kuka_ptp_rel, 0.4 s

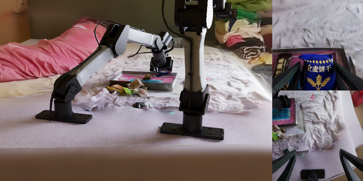R joints -12 76 99 -85 -5 -11, 268 -273 309, 48 -1 -88, -1 -100 1, 98. L joints -26 153 138 -35 -15 -22, 614 -16 44, 67 -4 -74, 1 -100 6, 68. Camera -917 -303 420, 92 26 -29, 27 -96 0

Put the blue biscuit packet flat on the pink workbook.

L: PTP_REL {A1 0.12, A2 0.65, A3 -1.20, A4 -2.33, A5 1.63, A6 -1.25}
L: GRIP(63.4)
